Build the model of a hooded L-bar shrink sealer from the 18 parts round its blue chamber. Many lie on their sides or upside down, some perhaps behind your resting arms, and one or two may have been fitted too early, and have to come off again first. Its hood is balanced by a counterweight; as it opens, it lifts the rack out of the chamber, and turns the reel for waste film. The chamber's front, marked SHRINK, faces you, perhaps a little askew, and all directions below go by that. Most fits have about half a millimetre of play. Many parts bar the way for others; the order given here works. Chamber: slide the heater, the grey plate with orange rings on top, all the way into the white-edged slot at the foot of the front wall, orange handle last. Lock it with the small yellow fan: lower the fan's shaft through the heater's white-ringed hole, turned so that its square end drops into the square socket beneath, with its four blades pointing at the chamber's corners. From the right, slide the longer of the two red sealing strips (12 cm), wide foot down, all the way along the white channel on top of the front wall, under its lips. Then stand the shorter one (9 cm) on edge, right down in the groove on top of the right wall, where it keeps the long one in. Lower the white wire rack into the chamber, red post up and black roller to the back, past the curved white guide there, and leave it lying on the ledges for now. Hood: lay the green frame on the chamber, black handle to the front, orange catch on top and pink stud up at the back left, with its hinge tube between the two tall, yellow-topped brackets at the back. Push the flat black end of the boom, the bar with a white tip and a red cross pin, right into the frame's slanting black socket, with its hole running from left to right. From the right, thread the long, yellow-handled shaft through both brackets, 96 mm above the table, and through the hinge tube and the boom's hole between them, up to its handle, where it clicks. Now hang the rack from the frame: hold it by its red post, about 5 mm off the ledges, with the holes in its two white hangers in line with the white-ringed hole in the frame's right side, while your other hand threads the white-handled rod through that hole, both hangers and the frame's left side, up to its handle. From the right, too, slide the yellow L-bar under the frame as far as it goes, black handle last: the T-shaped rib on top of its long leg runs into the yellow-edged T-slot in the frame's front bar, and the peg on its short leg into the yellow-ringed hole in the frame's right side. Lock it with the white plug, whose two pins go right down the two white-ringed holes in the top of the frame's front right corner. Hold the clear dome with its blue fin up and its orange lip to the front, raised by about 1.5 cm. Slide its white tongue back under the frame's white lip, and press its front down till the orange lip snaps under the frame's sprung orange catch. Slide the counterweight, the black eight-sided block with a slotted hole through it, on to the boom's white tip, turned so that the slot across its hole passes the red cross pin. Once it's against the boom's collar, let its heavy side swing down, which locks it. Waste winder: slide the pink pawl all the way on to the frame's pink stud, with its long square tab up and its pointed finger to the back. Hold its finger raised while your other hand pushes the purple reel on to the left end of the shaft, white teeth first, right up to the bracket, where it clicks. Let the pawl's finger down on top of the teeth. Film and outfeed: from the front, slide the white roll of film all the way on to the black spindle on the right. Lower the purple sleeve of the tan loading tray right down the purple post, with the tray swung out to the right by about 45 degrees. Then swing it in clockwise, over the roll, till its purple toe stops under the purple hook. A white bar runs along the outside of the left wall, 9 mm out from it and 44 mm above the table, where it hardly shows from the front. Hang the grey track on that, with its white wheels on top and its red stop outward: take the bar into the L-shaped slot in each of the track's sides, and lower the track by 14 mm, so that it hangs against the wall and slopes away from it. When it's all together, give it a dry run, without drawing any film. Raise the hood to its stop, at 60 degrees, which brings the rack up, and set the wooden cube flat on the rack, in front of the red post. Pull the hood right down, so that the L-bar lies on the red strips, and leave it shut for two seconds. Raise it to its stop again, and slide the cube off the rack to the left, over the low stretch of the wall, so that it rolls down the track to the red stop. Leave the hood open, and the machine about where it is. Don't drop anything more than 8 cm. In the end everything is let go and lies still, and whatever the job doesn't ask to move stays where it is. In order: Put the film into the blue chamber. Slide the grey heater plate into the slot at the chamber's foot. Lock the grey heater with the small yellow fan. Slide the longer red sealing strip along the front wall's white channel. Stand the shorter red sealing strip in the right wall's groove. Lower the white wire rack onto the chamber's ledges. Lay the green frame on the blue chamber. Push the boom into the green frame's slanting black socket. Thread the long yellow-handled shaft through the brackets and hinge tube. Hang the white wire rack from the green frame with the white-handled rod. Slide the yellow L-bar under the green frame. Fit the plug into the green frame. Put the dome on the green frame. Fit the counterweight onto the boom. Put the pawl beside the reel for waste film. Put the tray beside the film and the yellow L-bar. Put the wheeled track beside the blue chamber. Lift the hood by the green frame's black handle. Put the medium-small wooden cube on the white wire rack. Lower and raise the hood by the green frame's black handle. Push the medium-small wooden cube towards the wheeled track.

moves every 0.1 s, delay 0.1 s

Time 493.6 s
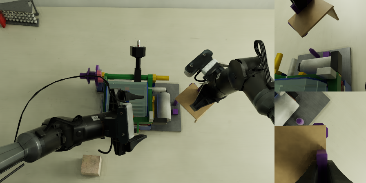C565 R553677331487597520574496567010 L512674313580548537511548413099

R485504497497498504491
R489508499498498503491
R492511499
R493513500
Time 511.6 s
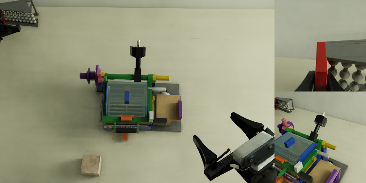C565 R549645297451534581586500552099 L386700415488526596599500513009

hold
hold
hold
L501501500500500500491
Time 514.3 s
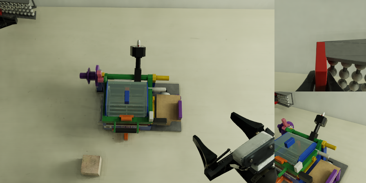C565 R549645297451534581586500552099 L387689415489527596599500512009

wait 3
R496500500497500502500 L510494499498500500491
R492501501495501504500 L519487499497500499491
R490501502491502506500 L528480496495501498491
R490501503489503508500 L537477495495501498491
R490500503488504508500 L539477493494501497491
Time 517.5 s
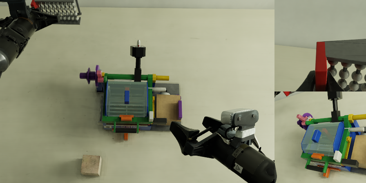C565 R536647300445551566581551529099 L431671395499552585599490508009

R494500501493502504500 L518492483496503496491
R492501502491502506500 L524490478495503496491
R494501501493502505500 L522492484496505496491
R493501500492502505500 L522492484495505495491
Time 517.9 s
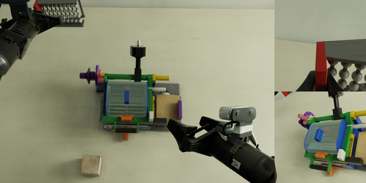C565 R534648300443553563579557523099 L437667389503556583599486506009

R492501501491503506500 L525492479495505495491
R490501502489504508500 L529490472494505495491
R488502502487504509500 L532488469494505496491
R491501501490503507500 L524491477496504497491
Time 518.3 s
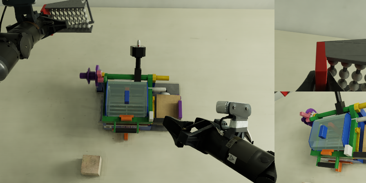C565 R531648301442556559576564515099 L444664381509560579598482502009

R491501501490503507500 L522492476496503496491
R490501502489504507500 L522492473495504497491
R489501503488504508500 L526491467494504496491
R491501502490504507500 L522493475496503496491
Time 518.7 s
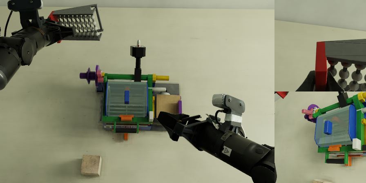C565 R528648302439557555571570505099 L451660372515564576598479499009

R491500502490504507500 L520494474496503496491
R490500502489504507500 L520495470495504497491
R488500503488504508500 L523494464493505496491
R491501502490503507500 L519496472495504496491
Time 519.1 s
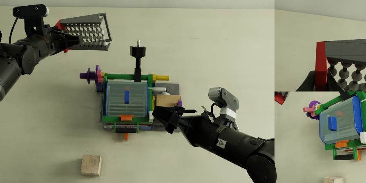C565 R524648303437559551565576493099 L459657361521567571597475495009

R491501502490504507500 L518498471494504496491
R490501502489504507500 L518500468494504496491
R488500503488504508500 L521501462492505497491
R490500502490504507500 L517501470494504497491
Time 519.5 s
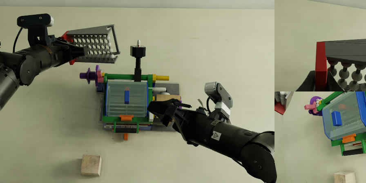C565 R520649304434560546559579482099 L464656350527570566595471492009

R490500502490504507500 L515503469493504497491
R490500503489504508500 L514505466492504497491
R488499504488504509500 L516507460491505497491
R490499502490503507500 L514506468493504498491
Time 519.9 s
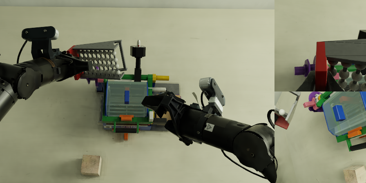C565 R517649306432559543551581470099 L469657339532574559594468489009

R490499502490503506500 L512507468492505498491
R490499503489504507500 L512508465491505498491
R489500504488505508500 L512509460491506498491
R491500503490504507500 L510509467492505499491
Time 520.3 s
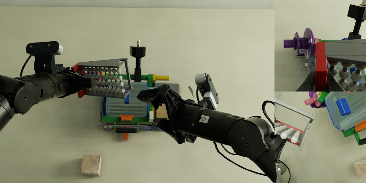C565 R513649308429559539544580460099 L472658327537578551593465486009

R488499505487505508500 L506506481495502499491
R484498508484506511500 L503504493
R482498509482507512500 L502503498
R483498508483506512500 L502503499
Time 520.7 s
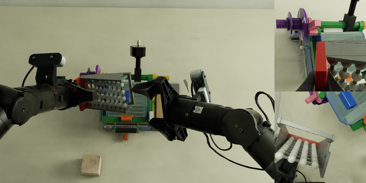C565 R508648311425556535532577445099 L473659324538579548592464486009

R486498506485505510500 L502502500
R492499503490503506500 L502502500
R493499502492503505500
R494499502493503505500
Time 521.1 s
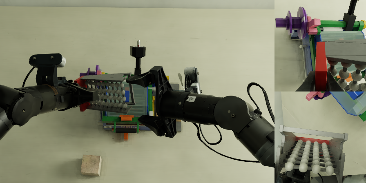C565 R506648313423555533525573437099 L473659323538579548592464486009

R493499503492503506500
R493499504492503506500
R493498504491503506500
R494498502493502505500
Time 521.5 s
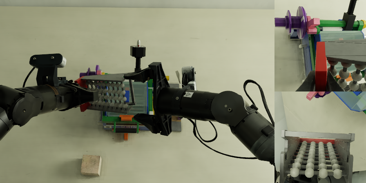C565 R503648315421553532518570431099 L473659323538579548592464486009

R496499499495501503500
R498499498497500502500
R499500497
R499500497
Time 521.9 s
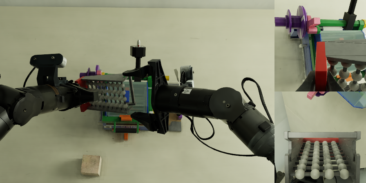C565 R503648315420552532516568429099 L473659323538579547592464487009

R499500497
R499500497
hold
R494503500
R489506502
R484509504
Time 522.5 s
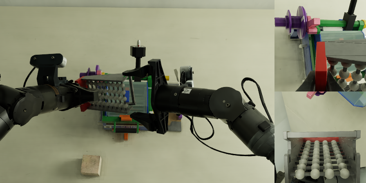C565 R501649315420552530516566427099 L473659324538579548592464486009

R483508505
R484507507
R489504506
R491503506
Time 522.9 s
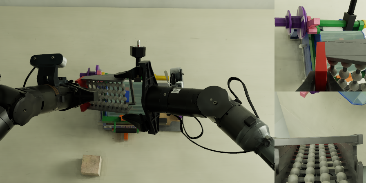C565 R497652316420552529516565426099 L473659324538579548592464486009

R491502505
R491502505
R493502505
R493502505
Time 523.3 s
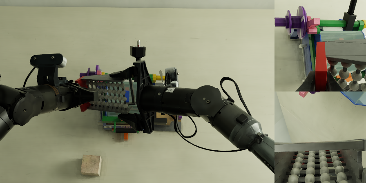C565 R494654317420552529516566426099 L473659324538579548592464486009

R492502505
R493501504
R495500504502500500489
R497499503502500500489
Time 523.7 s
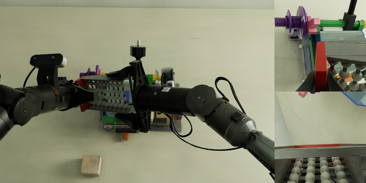C565 R493654318420552529516566426092 L473659324538579548592464486009

R498498502502501500494
R499498502
R499499502
hold
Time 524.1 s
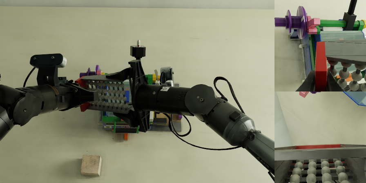C565 R492654318420552530515566426089 L473659324538579548592464486009

R500499501501500500490
R500499500501500500490
R500499500501500500494
hold
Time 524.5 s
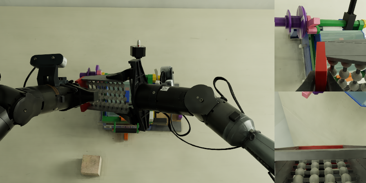C565 R492654319420552531515567427080 L473659323538579547592464486009

hold
hold
R500500499500499500460
R500500499500499500460
R500500499500499500460
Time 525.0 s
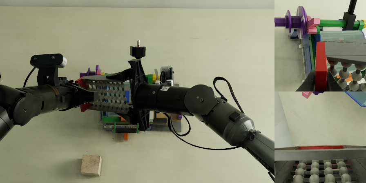C565 R492654319420551531515567427080 L473659324538579548592464486009

hold
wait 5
L499500500500500500516
L500500500500500500516
L500500499500501500512
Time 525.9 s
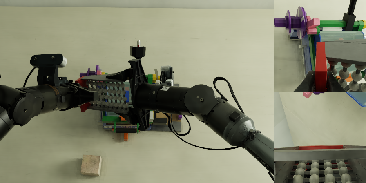C565 R492654319420551531516568428080 L473659324538579548592464486023

hold
hold
hold
L495490494
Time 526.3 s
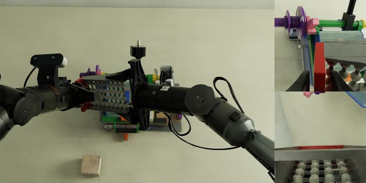C565 R492654319420551531516568428080 L473659323539579548592464486023

L489479489
L485472484
L484470481
L489482486
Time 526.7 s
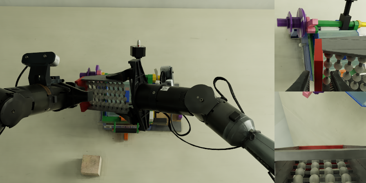C565 R492654319420551531515567428080 L470651320539578548592463486023

L493492491
L496499496
L497500498
L497500499
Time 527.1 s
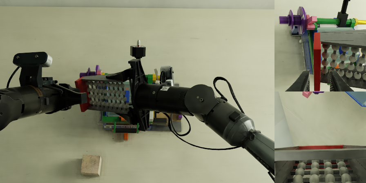C565 R492654319420551531515567428080 L469649318540579547592463485023

L497500499
L497500500
L498500500
hold
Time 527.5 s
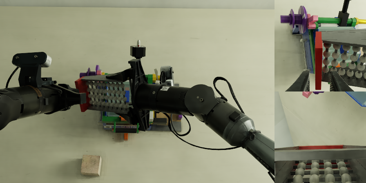C565 R492654319420551531515567428080 L468649318539579547592463486023

hold
hold
hold
R502503497496502501490
R503506493493503501490
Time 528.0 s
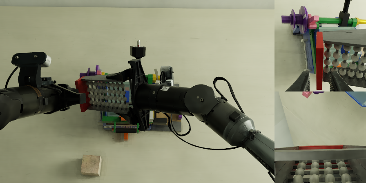C565 R492654319420551531515567427080 L468649318539579547592463486023

R507511489487505502490 L502502499501503502500
R510514486482507503490 L503504498501507503500
R511514483480509504490 L505507497502514506500
R511513482479510505490 L507510496503519508500
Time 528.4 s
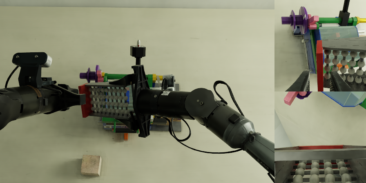C565 R494659315421555527509553416080 L468649318539579547592467479023

R512512482479511505490 L510512495503522508509
R512512482479511505490 L510513495503523508509
R512511482479511505490 L510514494503523508516
R512511483479511505490 L510514494503523507512
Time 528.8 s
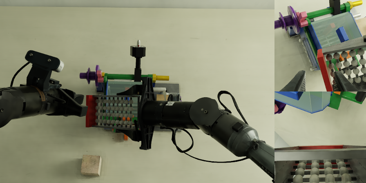C565 R498665308422558523494530405080 L472652316543581541585479451040

R509506488485508504490 L510514494504523507518
R506501494492504503490 L510514494504523506512
R503498498497502502490 L510514493504523506517
R502497499 L510514493503524505512
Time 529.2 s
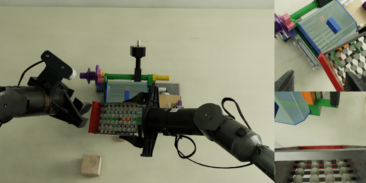C565 R499666306422558521489521403080 L474654315546581536573489432060

R502497498 L509514493504524505518
R502497499 L510514492504524504512
R502498499 L510513492505523504517
L510513492505523503512
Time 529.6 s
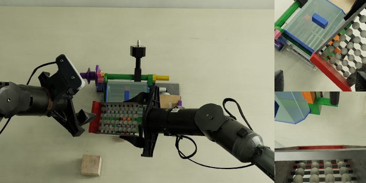C565 R499666306421558522489521403080 L477656313550581529552498415083

L510512493505523503513
L510512493505523502507
L510511493506523501500
L510510493506523501500
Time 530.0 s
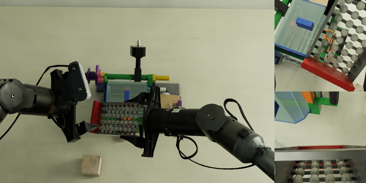C565 R500665306421558521488520403080 L480658312555580522525510404095

L507509494503515500500
L507509493503515500500
L508509493504517500500
L507509494503514500500
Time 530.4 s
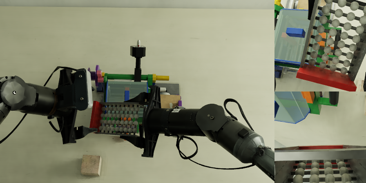C565 R500665306421558521488520403080 L482659311558579519508517402095

L507509494503515499500
L508509494504516499500
L507508494503513499500
L505507494500507499500
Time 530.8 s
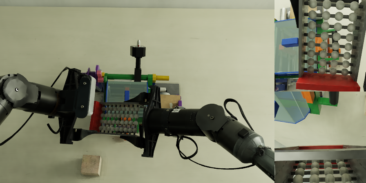C565 R500665306421558521488520403080 L484660310561578515491526404095

L503506495497502499500
L502506495496501499500
L502506495496500499500
L502506496496500499500
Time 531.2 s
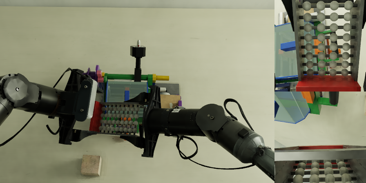C565 R500665306421558521488520403080 L484660310561578515490526404095

L502505497497500499500
L501503498
hold
hold
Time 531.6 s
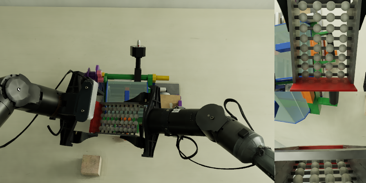C565 R500665306421558521488520403080 L484661309562578513490524403095

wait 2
L504505500
L508509500
L512514501500500499500
L514515502
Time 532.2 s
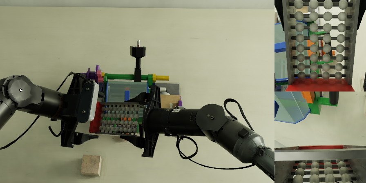C565 R500665306421558521488520403080 L486664308562578511490522403095

L513514503501499499500
L510509503
L509507503
L508506503
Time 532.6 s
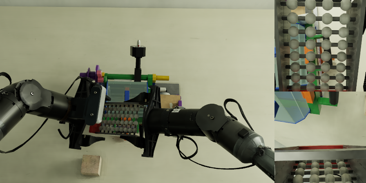C565 R500665306421558521488520403080 L489668308562577511490521403095

L508506503
L507505503
L507505502
L507506502
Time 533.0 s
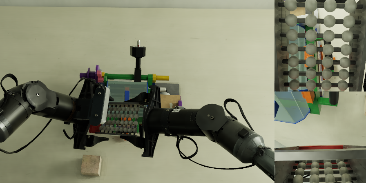C565 R500665306421558521488520403080 L491670309562577511491521403095

L506505502
L504503502501500500493
L503500502501500500493
L502499501
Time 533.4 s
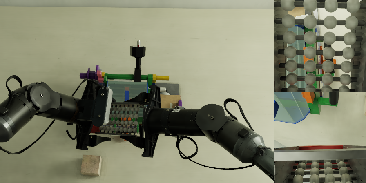C565 R500665306421558521488520403080 L491672309562578511491521403089

L502499501
L502499501
L502499502
L501499502501500500489
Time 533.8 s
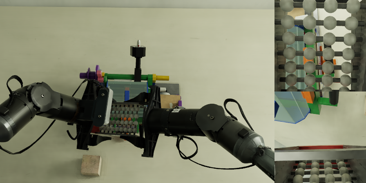C565 R500665306421558521488520403080 L492672309562577511491521403089

L501499501501500500489
L501499501501500500494
hold
hold
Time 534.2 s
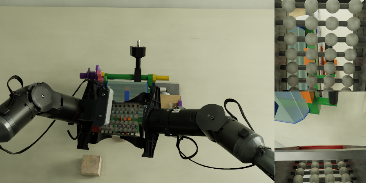C565 R500665306421558521489520403080 L492672309562577511491522403080

hold
L500499500500500500460
L500499500500500500460
L500499500500501500460
hold
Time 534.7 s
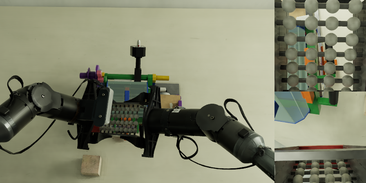C565 R500665306421557522488520403080 L492672310562577511491522403080

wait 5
R499500500500500500516
R499500500500500500516
R500500500500500500513
hold
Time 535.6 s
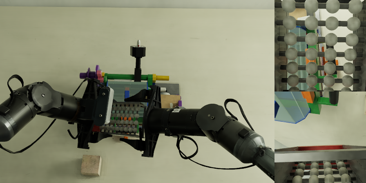C565 R500665306421557522488520403094 L492671310562577512490523403080

hold
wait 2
R510493498
R521486497501500499500
R529482494
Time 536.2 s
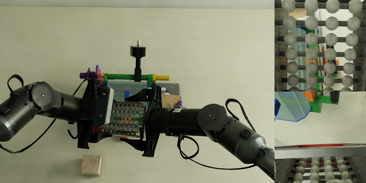C565 R503661306421556523487521403094 L492671310562577512490523403080

R532483492
R522491492
R512498494
R505503497
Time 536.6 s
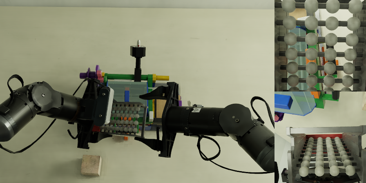C565 R509657304421556523487521403094 L492671310562577512490523403080

R503504498
R503504499
R503504499
R502503499
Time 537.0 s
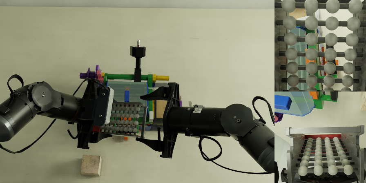C565 R509657304421557523487521403094 L492671310562577512490523403080

R501503499
R501502499
hold
hold
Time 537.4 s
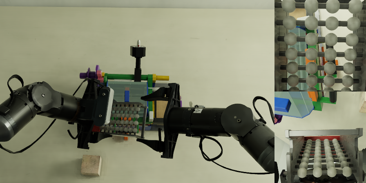C565 R510658304421558522488521403094 L492671310562577511490523403080

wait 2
L490496503503498501490
L479492507505496502490
R500502500502499498500 L468485508509496503490
R500505499504497496500 L463480508512496504490
